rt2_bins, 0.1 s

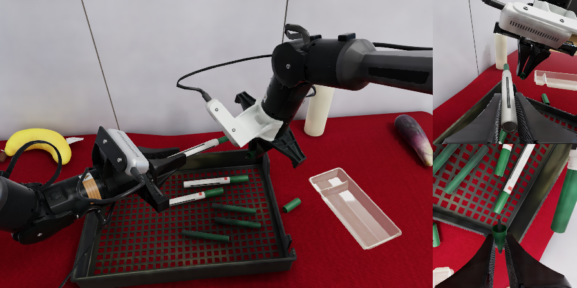R 428 -93 127, 23 18 -96, 81 51 29, 9. L 379 55 174, 53 -83 -15, -84 -54 2, 13. Camera -16 6 570, 73 -4 -69, -8 -100 -3

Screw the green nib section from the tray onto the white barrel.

0 132 127 129 129 126 127 255 128 128 128 121 138 130 255
